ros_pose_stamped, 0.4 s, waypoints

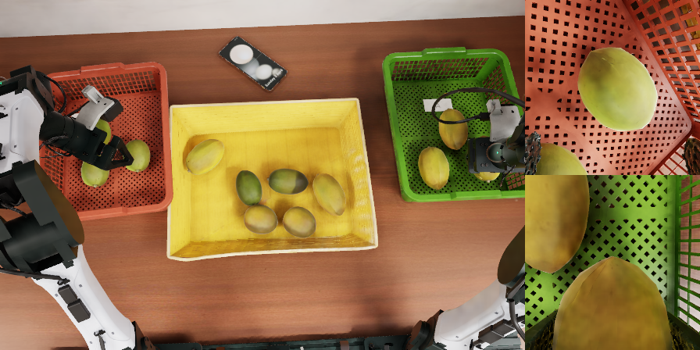R 367 -438 60, 32 -9 -94, -5 -100 8, 59. L 406 325 78, 3 -43 -90, -52 -78 35, 86. Camera 41 24 898, 35 0 -94, -4 -100 -1
right_pose: {position: {x: 0.3668, y: -0.4376, z: 0.0598}, orientation: {x: 0.986, y: -0.018, z: 0.162, w: 0.042}}
right_gripper: {position: 0.0591}
left_pose: {position: {x: 0.4058, y: 0.3252, z: 0.0783}, orientation: {x: 0.940, y: -0.259, z: 0.075, w: 0.208}}
left_gripper: {position: 0.0861}

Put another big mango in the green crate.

right_pose: {position: {x: 0.3567, y: -0.4342, z: 0.0316}, orientation: {x: 0.988, y: -0.017, z: 0.147, w: 0.041}}
right_gripper: {position: 0.0547}
left_pose: {position: {x: 0.3959, y: 0.3353, z: 0.1404}, orientation: {x: 0.961, y: -0.193, z: 0.080, w: 0.180}}
left_gripper: {position: 0.0862}
